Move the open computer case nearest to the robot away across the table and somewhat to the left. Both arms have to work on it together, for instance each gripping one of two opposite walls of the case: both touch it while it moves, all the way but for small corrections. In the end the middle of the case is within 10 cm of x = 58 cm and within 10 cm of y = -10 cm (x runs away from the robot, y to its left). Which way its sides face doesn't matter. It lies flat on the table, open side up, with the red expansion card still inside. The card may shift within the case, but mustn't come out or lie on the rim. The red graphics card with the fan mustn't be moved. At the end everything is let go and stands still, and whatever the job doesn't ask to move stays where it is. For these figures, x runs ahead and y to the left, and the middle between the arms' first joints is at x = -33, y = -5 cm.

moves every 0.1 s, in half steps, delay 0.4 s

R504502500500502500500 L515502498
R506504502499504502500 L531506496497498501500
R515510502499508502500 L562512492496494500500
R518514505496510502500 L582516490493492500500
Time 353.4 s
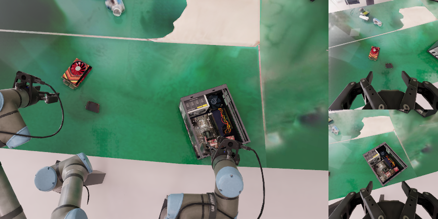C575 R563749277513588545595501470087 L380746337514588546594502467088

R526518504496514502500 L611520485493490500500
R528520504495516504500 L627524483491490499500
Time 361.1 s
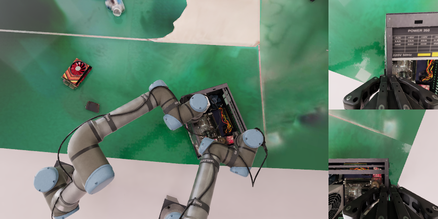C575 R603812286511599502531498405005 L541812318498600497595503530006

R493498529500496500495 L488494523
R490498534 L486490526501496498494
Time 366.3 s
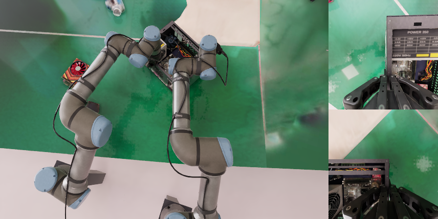C575 R563815398510599508568499427005 L492814401500600500573500568006

L499502497
L500502496
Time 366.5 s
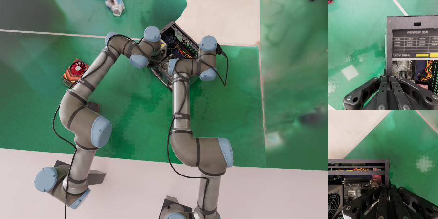C575 R563815398510599508568499427005 L492814401500600500573500568006

L500502496
R497498501500500500540 L499502497500500500540
R497498501500500500540 L499502497500500500540
R498496499500500500540 L499500497500500500540
R503496499502500501540 L501494498500500500540
R501482498502500501540 L501480498500500500540
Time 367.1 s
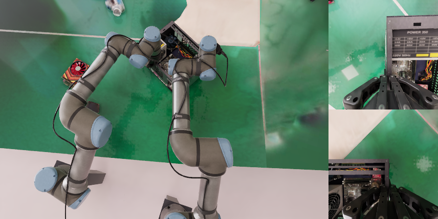C575 R563815398510599508568499427005 L492814401500600500573500568006

R498470496500500500540 L501464498500500500540
R493442489500500500530 L500438493500500500533
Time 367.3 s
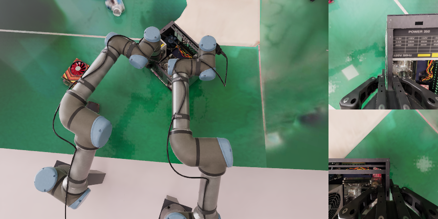C575 R563815398510599508568499427025 L492815401499600500573500568023

R490422482500500500518 L498420489501500498520
R485414471500500500505 L495410478501500498508
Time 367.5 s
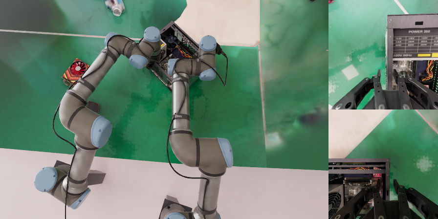C575 R563815398510599509568500427044 L492815401499600500573500568042

R480418464 L492414471
R479432458 L490428463
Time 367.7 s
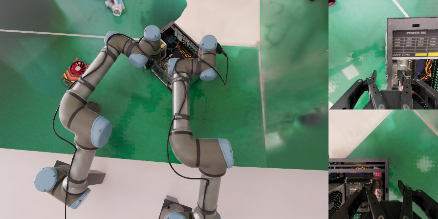C575 R562811398510599509568500427076 L492811401499600500573501568073

R482446458 L490440460
R488468466 L492462469
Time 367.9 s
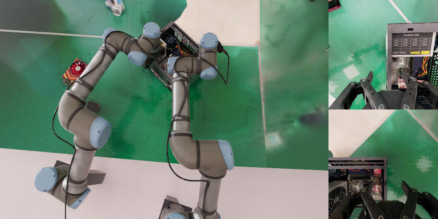C575 R561804396510599509568500427087 L492804400499600500573501568087

R492480476 L493474477
R496492488 L498490489
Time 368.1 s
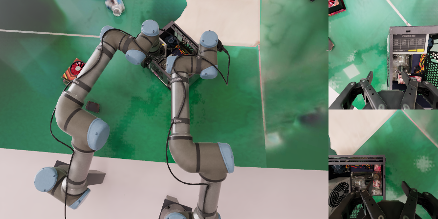C575 R560797393510599509568500427087 L491797397500600500573500568087

R498496496 L500494493
hold
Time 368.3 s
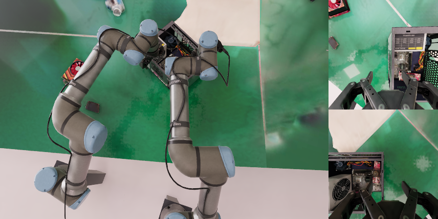C575 R558792389510599509568500427087 L490792394500600500573500568087

hold
hold
